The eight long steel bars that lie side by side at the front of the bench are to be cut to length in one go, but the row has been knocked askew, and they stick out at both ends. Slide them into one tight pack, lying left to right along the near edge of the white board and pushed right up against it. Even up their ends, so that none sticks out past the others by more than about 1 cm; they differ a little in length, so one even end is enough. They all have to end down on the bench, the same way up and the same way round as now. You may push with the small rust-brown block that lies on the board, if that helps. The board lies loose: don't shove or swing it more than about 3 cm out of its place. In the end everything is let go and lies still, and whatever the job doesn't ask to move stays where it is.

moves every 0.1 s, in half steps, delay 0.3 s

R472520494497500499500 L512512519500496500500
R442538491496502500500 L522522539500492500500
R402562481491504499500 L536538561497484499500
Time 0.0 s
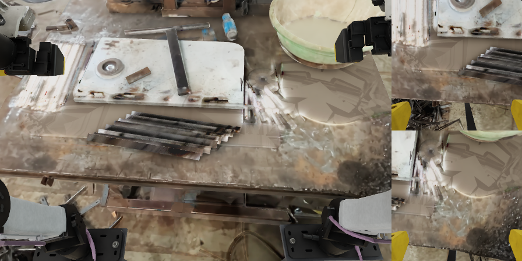C556 R581596356498587549600500503094 L414599356500588547600500498095

R383566476491510499500 L538546577497476499500
R376572477492516497500 L536552585497468499500
R378574480492522497500 L533550586500464500500
R378576482492526497500 L530548585500462500500
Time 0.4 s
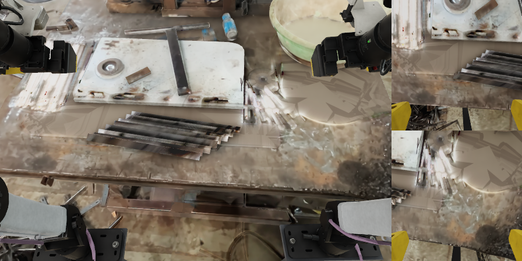C556 R569605353496590543600500508094 L419603362501589546600499499095

R378578487493528499500 L530548585501462502500
R374582488492530497500 L530548585503464501500
R372582487492528497500 L529542588505464502500
R367580485493526499500 L529538588507464501500
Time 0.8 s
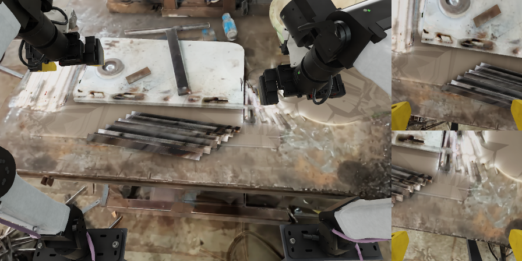C556 R545618348498593536599499510094 L427613374496591541599499511095

R367580485491526499500 L527538588507464501500
R364576484492524501500 L528544586505464502500
R358570486494522502500 L527550584503464501500
R356572485493518503500 L526556580503466501500
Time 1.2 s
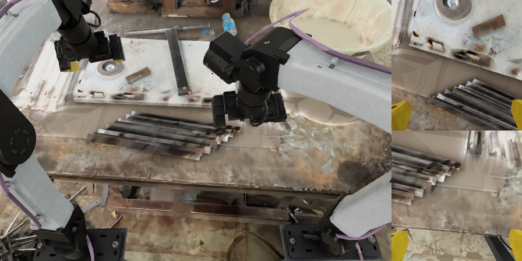C556 R522634344503596527600495505094 L434623386491592538597499525095

R356576480490516502500 L522558575501466502500
R366584479490514502500 L518562570501466502500
R375590475489514500500 L517564569500466504500
R405584478494510500500 L512574562500472504500
